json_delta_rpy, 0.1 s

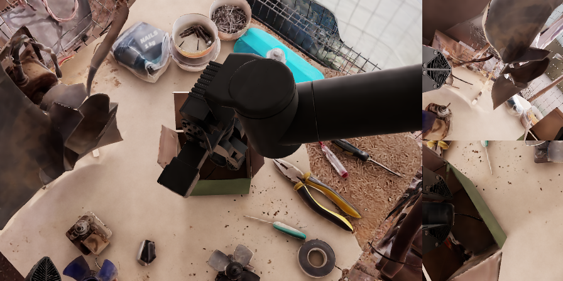R 419 -5 85, -1 -10 -100, 64 76 -8, 36. L 259 299 167, 96 5 -26, -15 -71 -69, 0. Camera 168 54 831, 36 -6 -93, -16 -99 0

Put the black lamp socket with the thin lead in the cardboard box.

{"right": {"position": {"x": -0.7, "y": 0.0, "z": -6.7}, "rotation": {"roll": -0.3, "pitch": 0.4, "yaw": 0.2}, "grip": 0.19}}
